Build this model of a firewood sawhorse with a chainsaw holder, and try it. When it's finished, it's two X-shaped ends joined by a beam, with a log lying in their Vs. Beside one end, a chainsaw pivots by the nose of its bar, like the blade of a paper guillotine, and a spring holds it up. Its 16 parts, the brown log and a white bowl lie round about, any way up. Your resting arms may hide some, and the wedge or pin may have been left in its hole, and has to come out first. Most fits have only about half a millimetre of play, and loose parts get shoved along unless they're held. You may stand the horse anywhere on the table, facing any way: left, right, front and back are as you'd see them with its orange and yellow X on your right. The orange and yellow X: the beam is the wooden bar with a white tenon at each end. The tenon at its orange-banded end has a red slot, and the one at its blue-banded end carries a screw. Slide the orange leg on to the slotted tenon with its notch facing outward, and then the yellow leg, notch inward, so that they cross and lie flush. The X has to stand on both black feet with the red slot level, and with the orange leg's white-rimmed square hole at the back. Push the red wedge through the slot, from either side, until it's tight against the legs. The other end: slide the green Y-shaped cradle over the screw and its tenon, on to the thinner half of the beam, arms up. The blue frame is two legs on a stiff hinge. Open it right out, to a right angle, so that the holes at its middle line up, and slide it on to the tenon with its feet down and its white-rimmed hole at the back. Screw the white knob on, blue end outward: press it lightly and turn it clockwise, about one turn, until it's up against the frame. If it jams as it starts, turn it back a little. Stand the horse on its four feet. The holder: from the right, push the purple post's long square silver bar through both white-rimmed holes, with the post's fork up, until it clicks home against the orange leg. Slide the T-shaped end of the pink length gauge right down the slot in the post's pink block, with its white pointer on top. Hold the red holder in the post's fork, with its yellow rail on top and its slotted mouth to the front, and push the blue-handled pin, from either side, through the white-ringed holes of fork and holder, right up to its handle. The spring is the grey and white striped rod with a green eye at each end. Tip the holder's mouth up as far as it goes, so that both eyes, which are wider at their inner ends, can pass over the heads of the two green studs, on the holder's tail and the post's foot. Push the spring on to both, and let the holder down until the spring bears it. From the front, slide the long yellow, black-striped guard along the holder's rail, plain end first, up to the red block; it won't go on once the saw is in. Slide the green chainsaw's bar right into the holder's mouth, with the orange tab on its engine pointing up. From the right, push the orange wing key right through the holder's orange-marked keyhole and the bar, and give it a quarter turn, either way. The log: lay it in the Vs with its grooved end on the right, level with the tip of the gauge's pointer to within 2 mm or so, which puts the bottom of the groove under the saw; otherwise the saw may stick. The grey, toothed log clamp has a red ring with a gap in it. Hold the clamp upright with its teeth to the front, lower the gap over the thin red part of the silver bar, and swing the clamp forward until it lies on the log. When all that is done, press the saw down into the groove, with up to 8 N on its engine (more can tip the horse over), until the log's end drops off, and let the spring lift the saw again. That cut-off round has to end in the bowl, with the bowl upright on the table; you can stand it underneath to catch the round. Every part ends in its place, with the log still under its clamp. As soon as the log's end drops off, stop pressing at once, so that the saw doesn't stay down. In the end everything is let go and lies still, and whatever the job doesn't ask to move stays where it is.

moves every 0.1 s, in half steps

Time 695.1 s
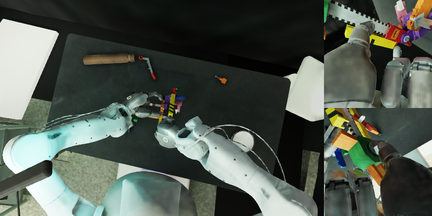C587 R510755248506594534598500483024e590671194 L501772270577559478499536593055e406688233

R501504506
R501506506
R501506506
R501506506
R501506506
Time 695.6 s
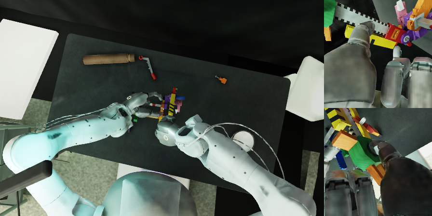C587 R510756249506594534599499483024e589671195 L501772270577559478499536593055e406688233

R501504506
R502504504
R502504504e490492502
R500504503e492490501
R500500500
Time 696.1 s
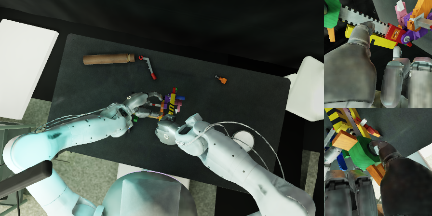C587 R511757250506594534599500483024e588671196 L501772270577559478499536593055e406688233

hold
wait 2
R500502500500500500516
R500502500500500500516
R500500500500500500512
hold
